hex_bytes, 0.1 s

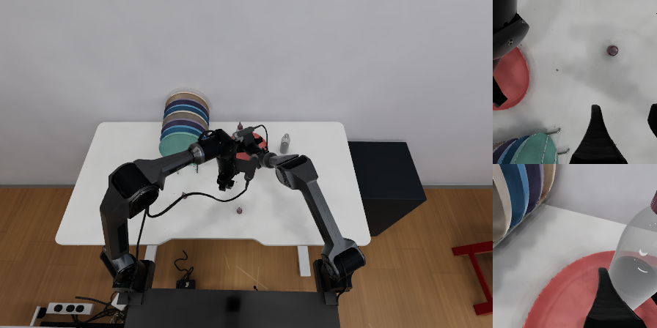R -31 961 727, -40 47 79, 89 1 45, 38. L -60 812 438, 3 100 3, -23 4 -97, 48. Camera 1011, -1 85 53, 100 1 0

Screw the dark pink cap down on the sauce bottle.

7E57FF80C800800800FFF8048078197FD8007B1839
